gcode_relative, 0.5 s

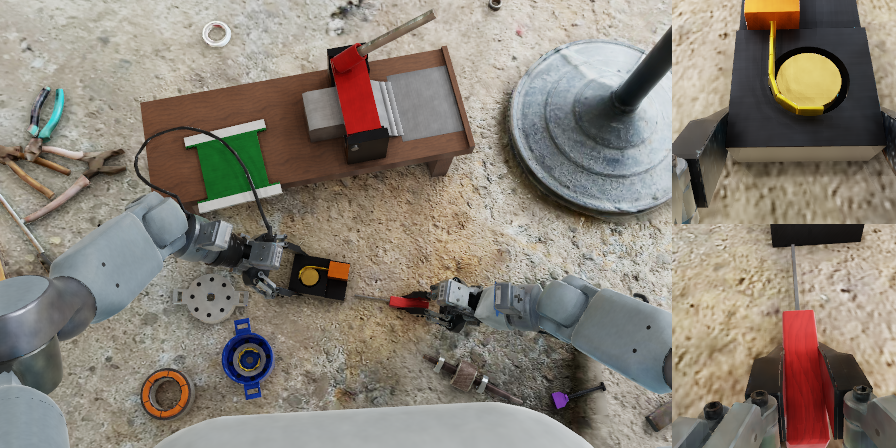R 314 -126 9, 18 80 -57, 98 -22 0, 18. L 374 53 16, -16 -74 -65, -97 22 -2, 70. Camera 104 7 1197, 29 -2 -96, -5 -100 0

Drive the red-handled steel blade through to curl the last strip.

T1 G91 G1 X34.1 Y0.2 Z68.5 A0.1 B0.2 C-0.2 S0.3
T2 G91 G1 X0.0 Y0.0 Z0.0 A0.0 B0.0 C0.0 S28.9
